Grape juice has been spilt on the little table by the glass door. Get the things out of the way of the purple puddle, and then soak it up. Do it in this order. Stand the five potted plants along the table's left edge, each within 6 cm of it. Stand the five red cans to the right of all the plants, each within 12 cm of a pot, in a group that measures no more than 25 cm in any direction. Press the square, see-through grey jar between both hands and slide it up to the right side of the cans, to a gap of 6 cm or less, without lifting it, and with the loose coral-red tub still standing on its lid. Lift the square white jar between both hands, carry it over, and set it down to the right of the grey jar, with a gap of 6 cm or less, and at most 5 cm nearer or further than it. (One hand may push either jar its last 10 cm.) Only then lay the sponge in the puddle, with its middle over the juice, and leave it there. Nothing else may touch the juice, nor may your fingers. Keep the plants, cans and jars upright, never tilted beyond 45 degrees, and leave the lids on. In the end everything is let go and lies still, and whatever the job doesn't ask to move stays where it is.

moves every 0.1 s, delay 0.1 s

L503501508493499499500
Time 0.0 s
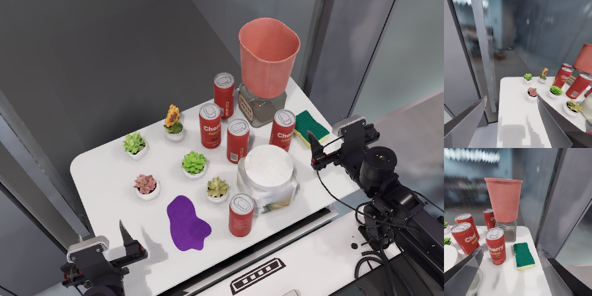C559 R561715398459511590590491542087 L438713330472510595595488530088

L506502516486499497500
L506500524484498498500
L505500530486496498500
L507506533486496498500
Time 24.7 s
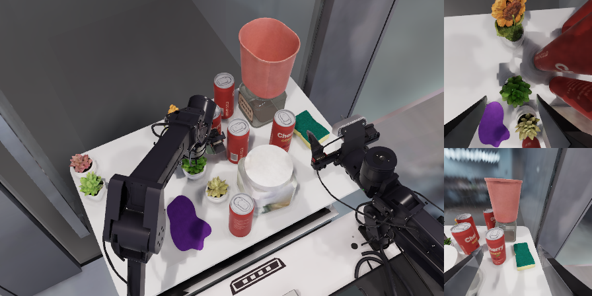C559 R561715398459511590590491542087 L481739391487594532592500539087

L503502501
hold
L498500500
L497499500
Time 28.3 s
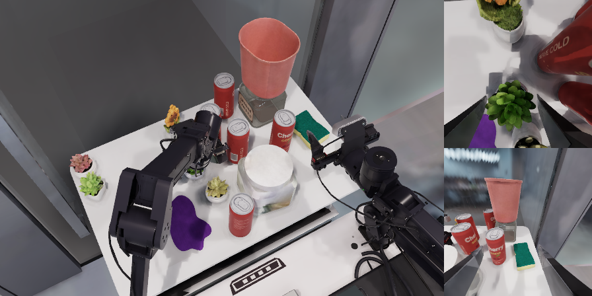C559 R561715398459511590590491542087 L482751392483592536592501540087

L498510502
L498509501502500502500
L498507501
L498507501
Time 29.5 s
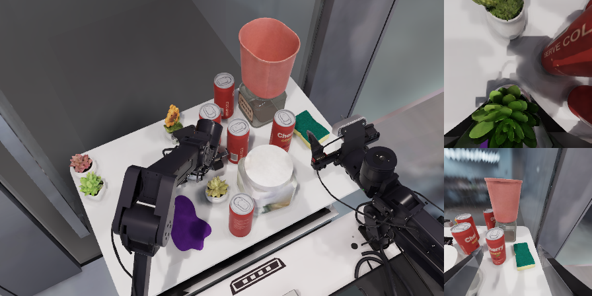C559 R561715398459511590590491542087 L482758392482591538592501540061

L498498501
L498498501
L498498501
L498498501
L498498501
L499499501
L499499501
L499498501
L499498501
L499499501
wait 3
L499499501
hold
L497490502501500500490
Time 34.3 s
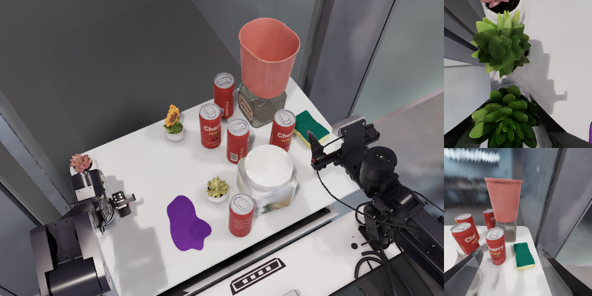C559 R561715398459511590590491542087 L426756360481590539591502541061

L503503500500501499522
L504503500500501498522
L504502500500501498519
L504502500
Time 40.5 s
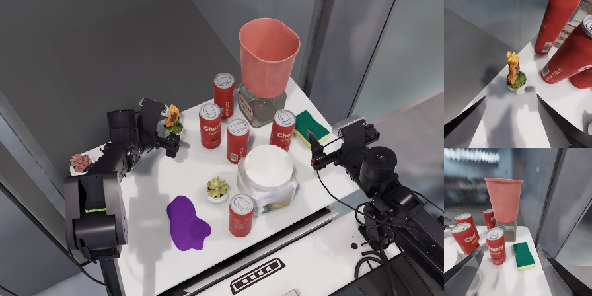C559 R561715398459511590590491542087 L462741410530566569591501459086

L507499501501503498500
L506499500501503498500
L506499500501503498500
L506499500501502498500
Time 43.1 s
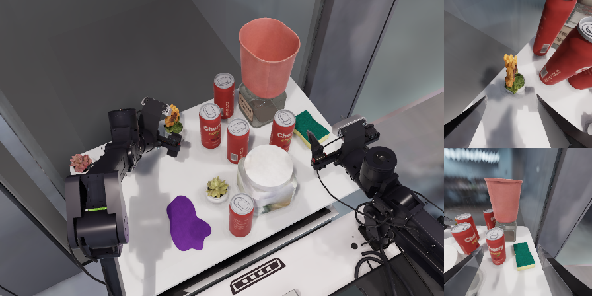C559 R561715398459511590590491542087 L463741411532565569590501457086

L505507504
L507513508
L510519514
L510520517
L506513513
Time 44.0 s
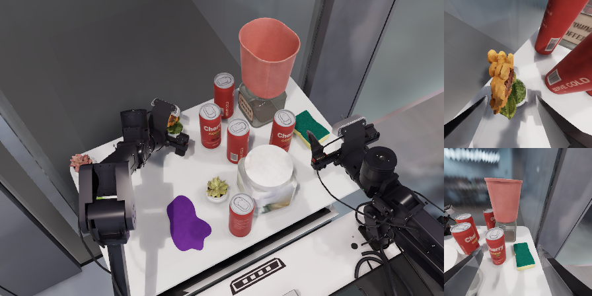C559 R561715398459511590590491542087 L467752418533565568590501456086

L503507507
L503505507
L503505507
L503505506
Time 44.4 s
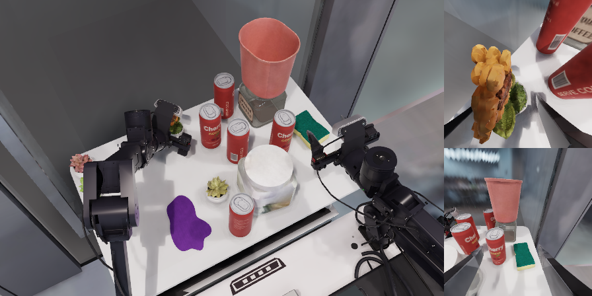C559 R561715398459511590590491542087 L468755420533565568590501456086

L503504506
L502505506
L502503504501500499460
L501501502501500499460
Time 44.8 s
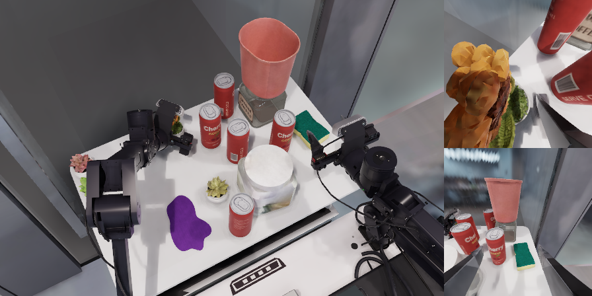C559 R561715398459511590590491542087 L469757421533565568590501456080

L501498502501500499460
L501498502501500499460
L501498502501500499460
L501498501501500500460
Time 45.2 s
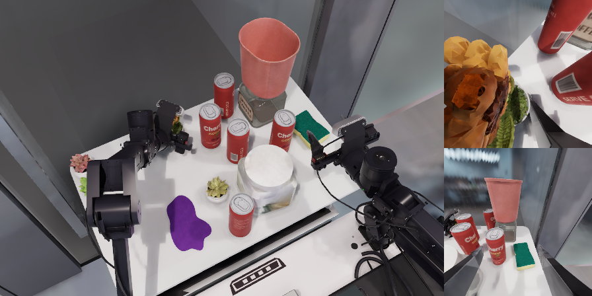C559 R561715398459511590590491542087 L469757421533565568590500456058

L501498501
L501498502
L501498502
L501498502
L501498501
L501498502
L501498502
L500498501
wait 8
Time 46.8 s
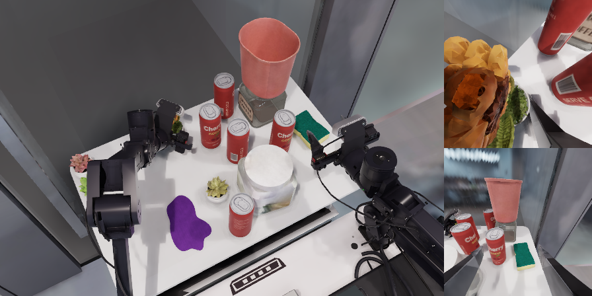C559 R561715398459511590590491542087 L469757422533564569590501456058

L497491495501494499490
L493483491502487499490
L490476482502483500490
L489473477503483500490
L491481483502488500490
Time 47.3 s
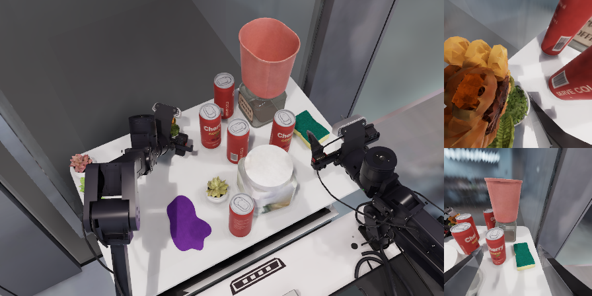C559 R561715398459511590590491542087 L467753415523564573595501469058

L491487480502491499490
L490490472501492499490
L489489466501491500490
L491488480502493500490
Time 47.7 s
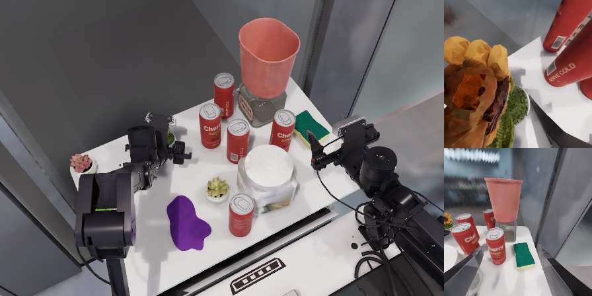C559 R561715398459511590590491542087 L464748405515564575598501480058

L491491479501495500490
L491494472501497500490
L490495464500497500490
L492494478
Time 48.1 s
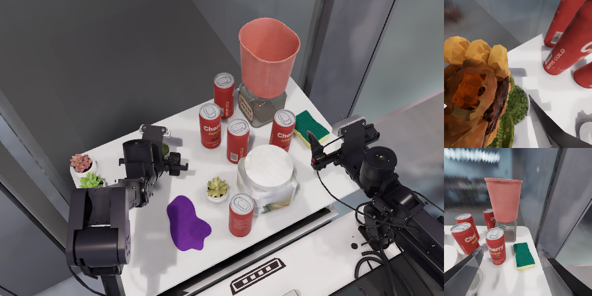C559 R561715398459511590590491542087 L461746394511564576599501485058

L493494478
L491496471
L491497464501499500490
L494496477
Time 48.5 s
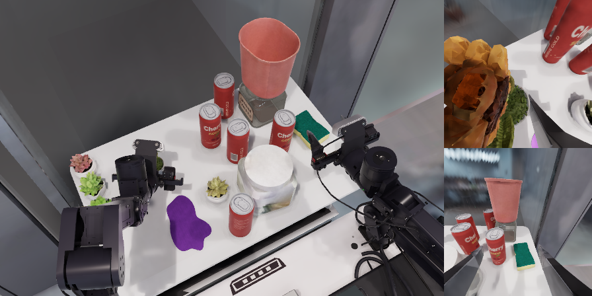C559 R561715398459511590590491542087 L458744383509564577599501488058

L494495478
L491495472
L489497464
L493498476
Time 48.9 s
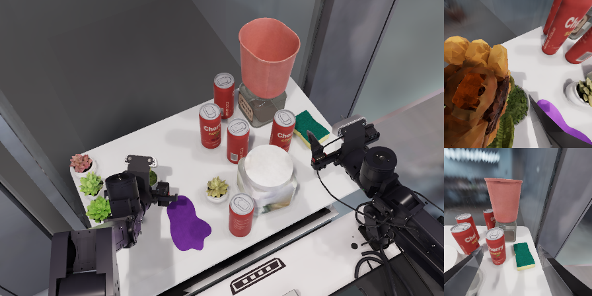C559 R561715398459511590590491542087 L455743372509563577599501489058

L492497477500500501490
L489497472
L486498465
L492501475
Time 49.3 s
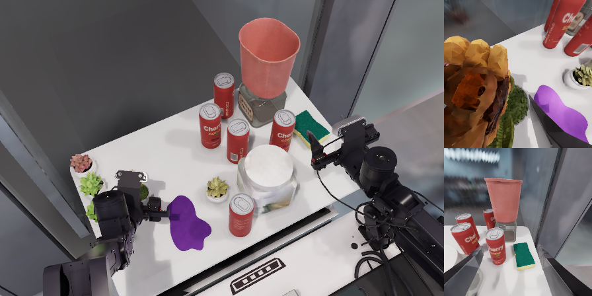C559 R561715398459511590590491542087 L451741362507562578599502490058

L490503476
L485505472
L480506467
L489504478
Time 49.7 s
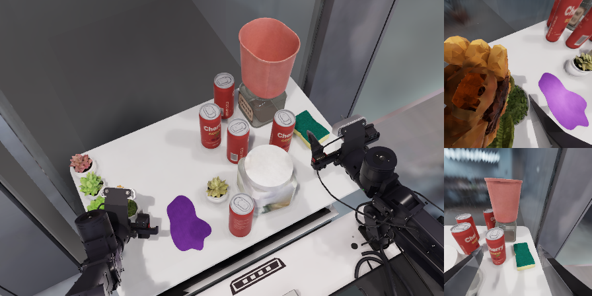C559 R561715398459511590590491542087 L445741352506562578600502491058

L491513485
L491520487
L488523487
L492515493
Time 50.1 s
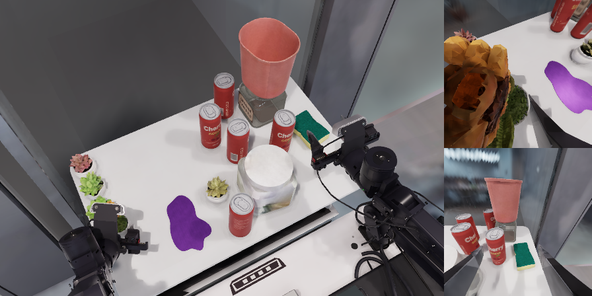C559 R561715398459511590590491542087 L440746345507563577600501490058

L494512497
L496511499
L498511499
L499508500
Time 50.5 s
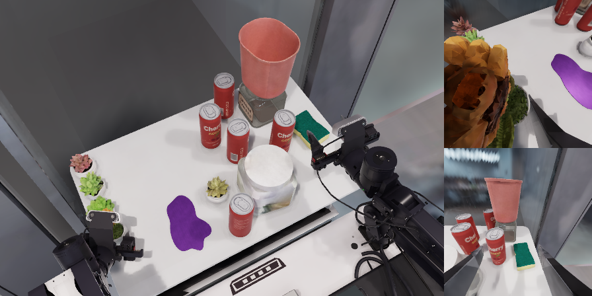C559 R561715398459511590590491542087 L437751344507563578599501490058

L499508499
L499508499
L500509498499500499490
L501506499
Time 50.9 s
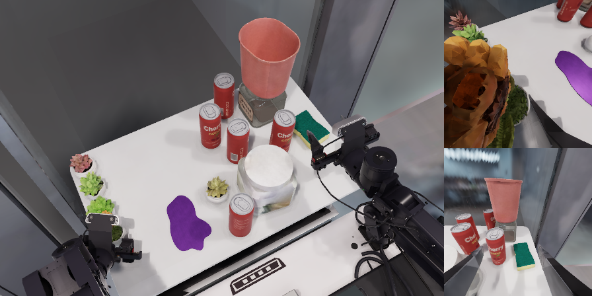C559 R561715398459511590590491542087 L436754344507563578599502490058

L502504498
L502504498
L501504498499500499518
L501502498499500499518
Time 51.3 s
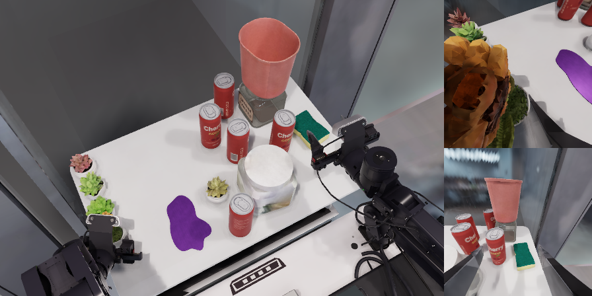C559 R561715398459511590590491542087 L436755343507563578599502490059

L501502498499501499515
L502502498
L502503498
L503503498
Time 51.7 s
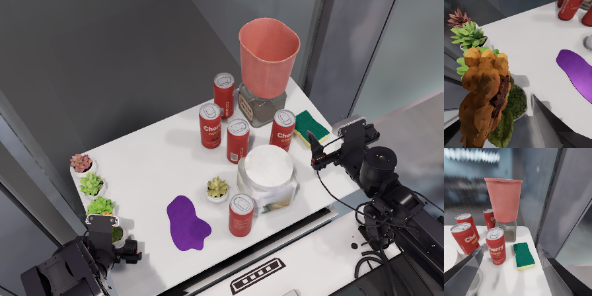C559 R561715398459511590590491542087 L436755343507562578599502490074

L503503498
L502503498
L502503498
L503503498
L503503498
L503503498
L503503498
L502503498
L502503498
L502502498
L502502498
L502502499
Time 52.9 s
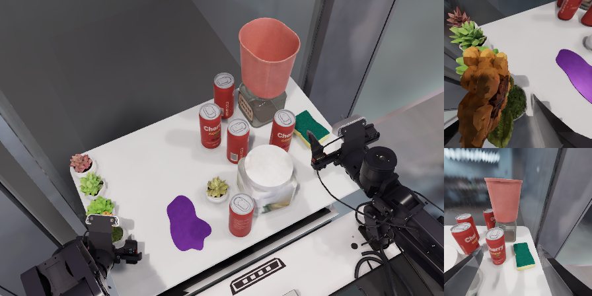C559 R561715398459511590590491542087 L436755343507563578599501490074

L502502499
L502502499
L502502499
L501502499
L501502499
L502502499
L502502499
L501502499
L501502499
L501495494
L501487489
L500478483
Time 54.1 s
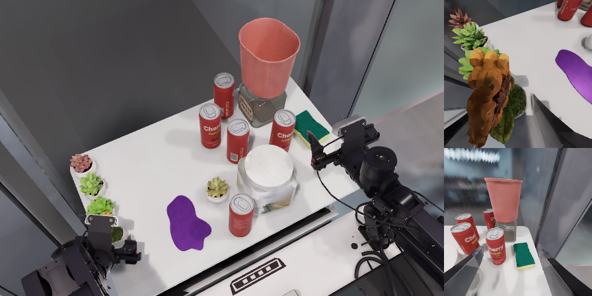C559 R561715398459511590590491542087 L435753343507562578599502490074

L501475478497503498500
L500466477496507498500
L500458478496510498500
L508459487496515498500
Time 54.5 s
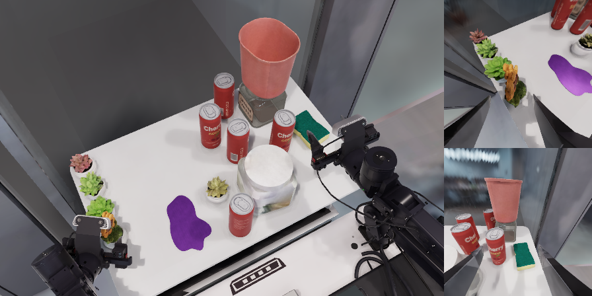C559 R561715398459511590590491542087 L432739337508562578599504487074

L516463495496519497500
L527477505496521497505
L535488512497521498505
L528498509497514498500
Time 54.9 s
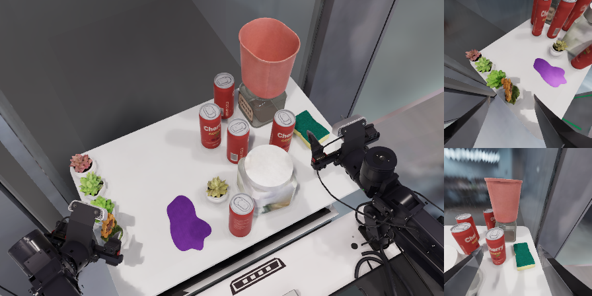C559 R561715398459511590590491542087 L437726337525564572594503465077

L525500511498512499500
L528502515498513500500
L528503516498513500500
L527504517499512501500
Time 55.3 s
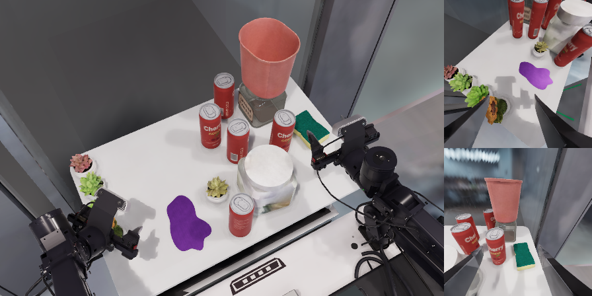C559 R561715398459511590590491542087 L449726342539566565585501447079

L529505519498512501500
L530505519498512500500
L529506519499512500505
L530507519499512501505
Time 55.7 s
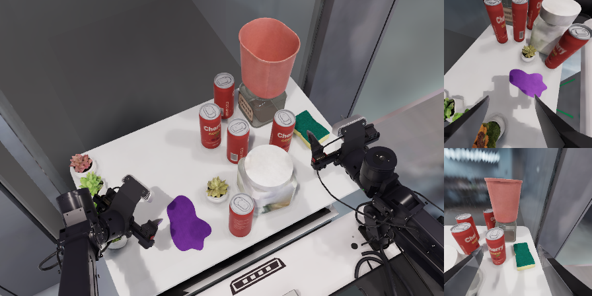C559 R561715398459511590590491542087 L460728348549567556575501434079

L529506519499512501500
L529506520498512501500
L530508521498513501500
L529508519498513501500
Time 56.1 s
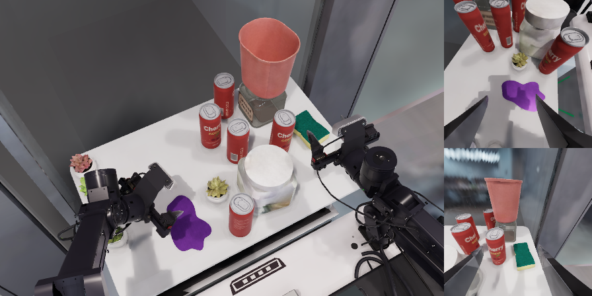C559 R561715398459511590590491542087 L472730356557568546563500422083

L529509518499512501500
L530510519499512501500
L530511518499512501500
L517507511499507501500
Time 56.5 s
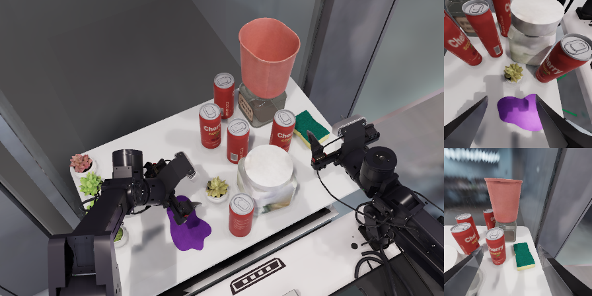C559 R561715398459511590590491542087 L484734363563569536549500413083

L515506509499504501500
L516507509499503501500
L518508510499504501500
L514507508
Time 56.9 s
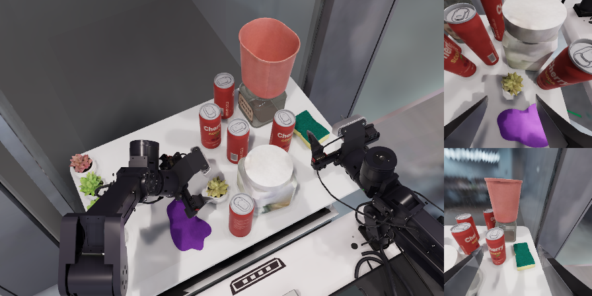C559 R561715398459511590590491542087 L491736367565569531542501409083

L508505506
L506504504499500500505
L506504504499500500505
L507504504
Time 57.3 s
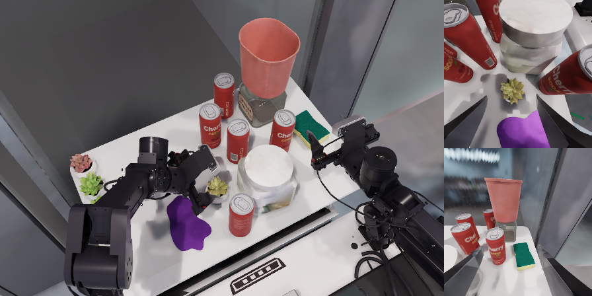C559 R561715398459511590590491542087 L494738369566569530541501409086

L507504504
L504503503
L504503503
L505503504
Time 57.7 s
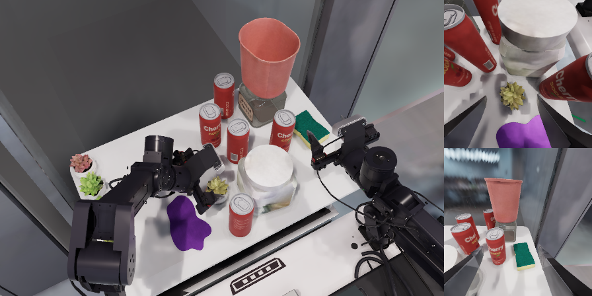C559 R561715398459511590590491542087 L496739370566569530541501409087

L505503503
L503502501
L500502500
L500502500
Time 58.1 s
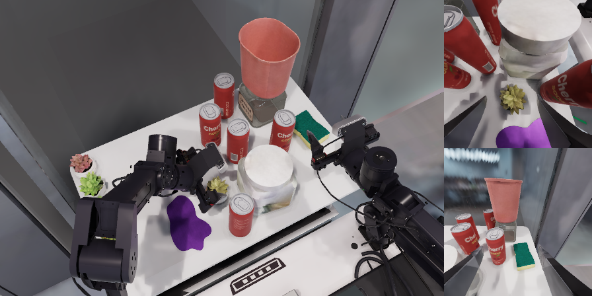C559 R561715398459511590590491542087 L498739371566569530541501409087

hold
L500502500
hold
L500502500
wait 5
L501510500
L502519500
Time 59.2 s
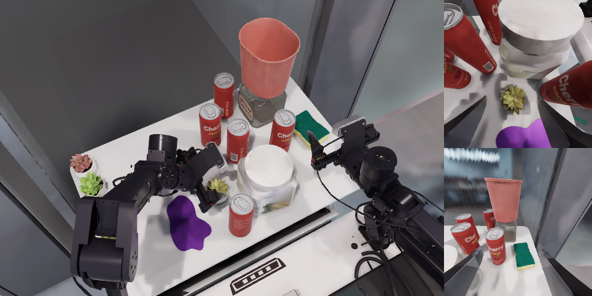C559 R561715398459511590590491542087 L498740371565570529541500409087

L503526501
L503524501
L502520503
L501513502
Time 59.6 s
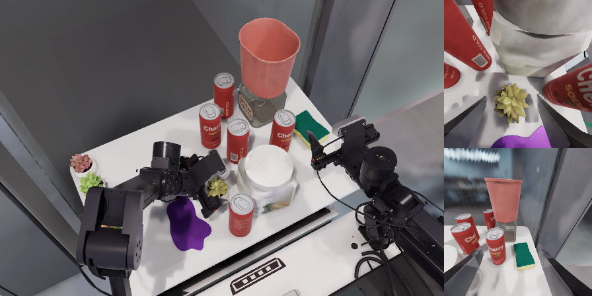C559 R561715398459511590590491542087 L499748371565570529541499409087

L501511501
L501510501
L502510500
L501509500
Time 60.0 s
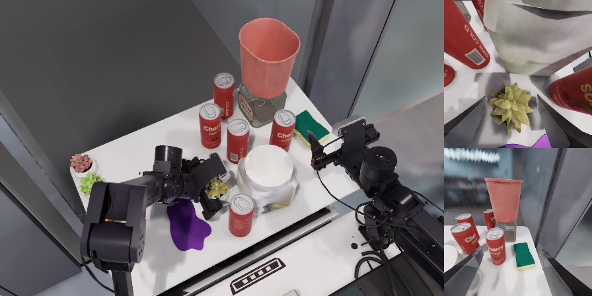C559 R561715398459511590590491542087 L499753372565570529541500409087

L501507500
L500507500
L501507500
L501506499
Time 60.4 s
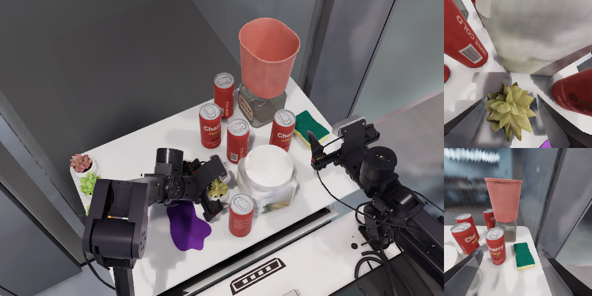C559 R561715398459511590590491542087 L500755372565570529541500409087

L500503499500501500460
L500501499500501500460
L500500499500501500460
L500500499500500500460
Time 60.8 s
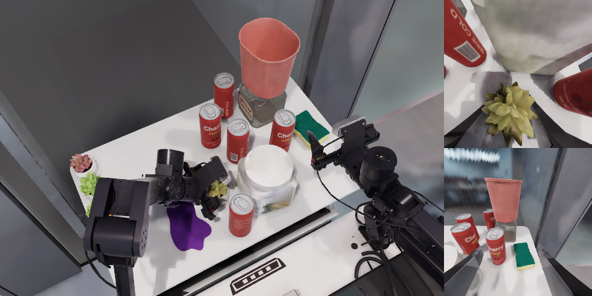C559 R561715398459511590590491542087 L500756372565570529541500409059

L500500500500500500460
L500500500500500500460
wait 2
L500489500501497499490
L499479501501494499490
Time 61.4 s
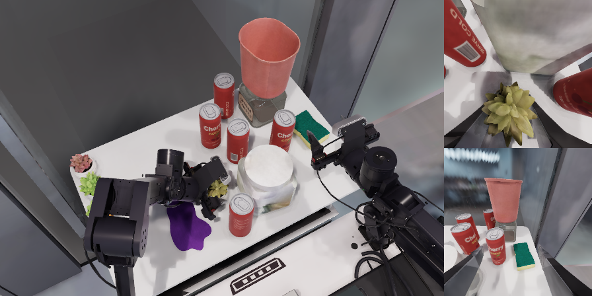C559 R561715398459511590590491542087 L500756372565570529541499409059

L494469497502488499490
L490465492502483499490
L483471483501480499490
L479477479501479499490
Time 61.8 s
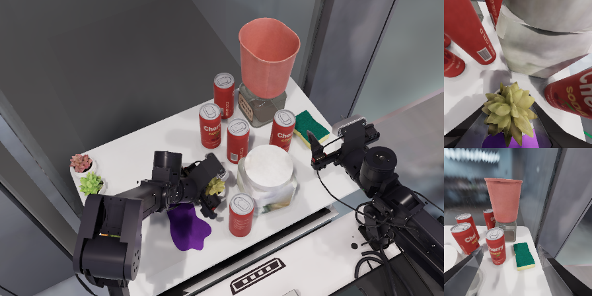C559 R561715398459511590590491542087 L497747369559570539555500416059

L485487487501485499490
L484491487502486499490
L479492481502484499490
L481492481502486499490
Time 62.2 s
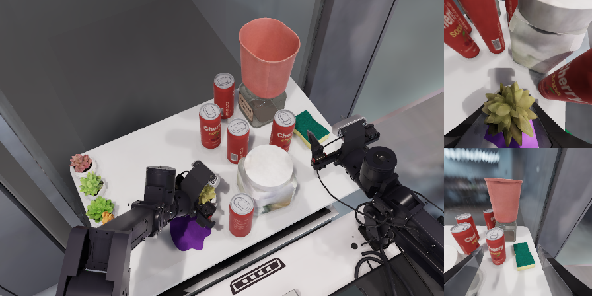C559 R561715398459511590590491542087 L491743361550571550570500429059

L480494483503486499490
L478496479503485499490
L478497478502485499490
L476497479502485500490
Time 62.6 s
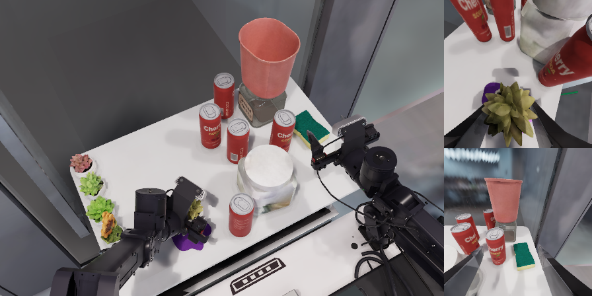C559 R561715398459511590590491542087 L483742352540570558582500443059

L474498478502486500490
L472500475502485500490
L472503475501487499490
L471504476500488499490
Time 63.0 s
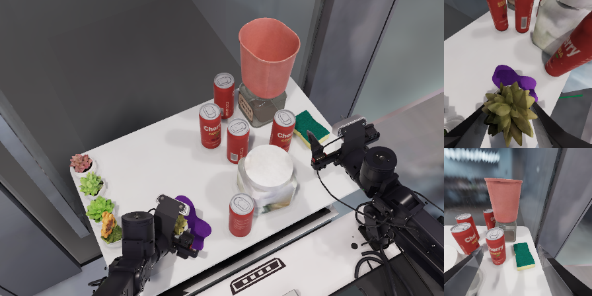C559 R561715398459511590590491542087 L473742342529569566591502458059

L470504476500489500490
L483503484501494500490
L482506486500498500490
L475507486501499499490
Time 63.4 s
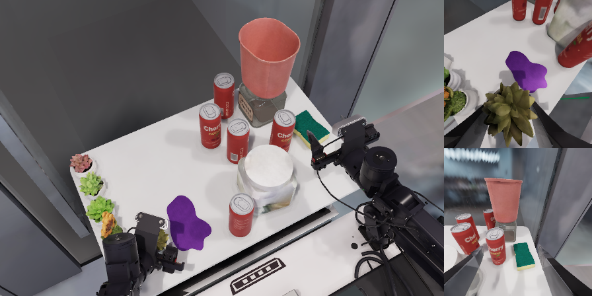C559 R561715398459511590590491542087 L463744335520570569596501471059

L469509484501499500490
L482506489
L486508492502503500490
L486511494502503500490
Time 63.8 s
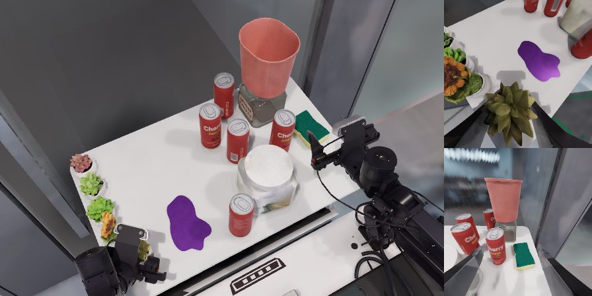C559 R561715398459511590590491542087 L453747330518570569597501474059

L484512494
L487507497503503501490
L491506499503503501490
L495506500503503500490
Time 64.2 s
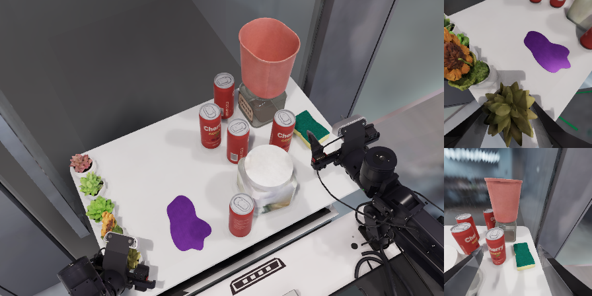C559 R561715398459511590590491542087 L447752327518571568597500474059

L497505501503502500490
L498504501503502500490
L499501502503502500490
L500502501503502500490
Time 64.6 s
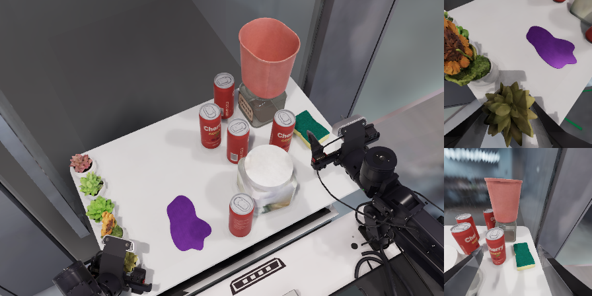C559 R561715398459511590590491542087 L446754326519571568596500473059

L500503501
L500503500
L501501501502501499490
L502500500
